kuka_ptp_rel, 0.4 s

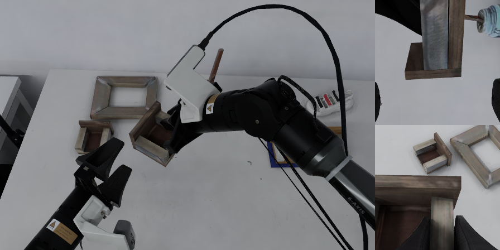R joints 44 104 -104 16 50 -25, 336 86 269, 36 61 -70, 87 -48 3, 16. L joints -26 45 -17 4 -22 83, 256 171 258, 90 -44 -2, -2 1 -100, 84. Camera -5 38 762, 56 3 -83, 6 -100 0

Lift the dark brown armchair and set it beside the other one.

R: PTP_REL {A1 0.00, A2 0.04, A3 -0.28, A4 -0.06, A5 0.02, A6 0.09}
R: GRIP(0.8)
L: PTP_REL {A1 0.85, A2 13.50, A3 -3.47, A4 -0.09, A5 -12.77, A6 1.16}
